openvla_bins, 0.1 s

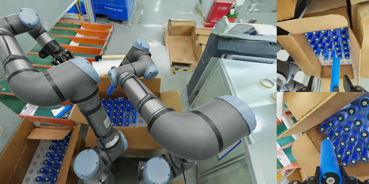R -143 -53 877, -52 55 65, 73 69 0, 35. L -386 -140 838, 55 70 45, 27 -66 70, 51. Camera 1063, 3 -62 -79

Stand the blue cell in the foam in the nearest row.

136 141 136 120 149 123 0 127 128 128 128 128 128 147
